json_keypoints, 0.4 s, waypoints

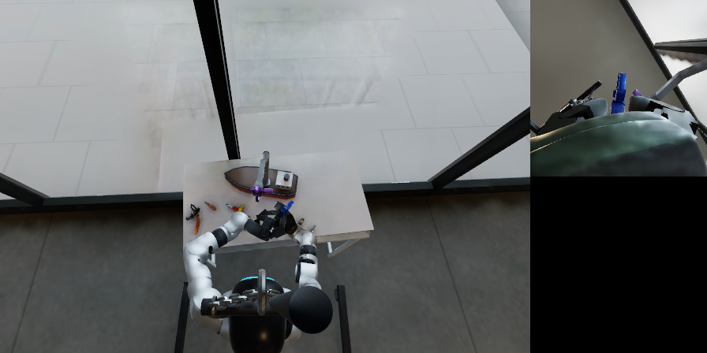R 303 -97 197, 6 -8 100, 81 59 0, 23, tips -29 70 131, -24 95 129, -57 44 58. L 287 -76 225, 62 -79 2, -79 -62 0, 16, tips 22 67 120, 22 86 124, 50 34 46. Camera 26 -8 1100, 42 -2 -91, -2 -100 1
{"right": {"points": [296.5, -87.9, 78.0, 286.2, -109.8, 197.5, 320.8, -84.4, 197.4], "thumb": [-28.7, 70.2, 131.2], "index": [-24.4, 94.8, 129.1], "middle": [-57.2, 43.9, 57.7]}, "left": {"points": [212.9, 18.3, 222.1, 272.7, -87.3, 225.1, 301.2, -64.9, 225.1], "thumb": [21.6, 66.9, 119.9], "index": [21.8, 86.2, 124.2], "middle": [49.7, 34.2, 46.3]}}

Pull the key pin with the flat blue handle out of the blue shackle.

{"right": {"points": [294.9, -83.0, 94.6, 287.6, -113.8, 212.9, 322.4, -79.9, 213.9], "thumb": [-28.7, 70.4, 131.2], "index": [-24.3, 94.8, 129.0]}, "left": {"points": [213.0, 18.4, 222.2, 279.2, -82.2, 225.1, 294.9, -69.8, 225.1], "thumb": [21.7, 66.8, 120.0], "index": [21.8, 86.4, 124.3]}}
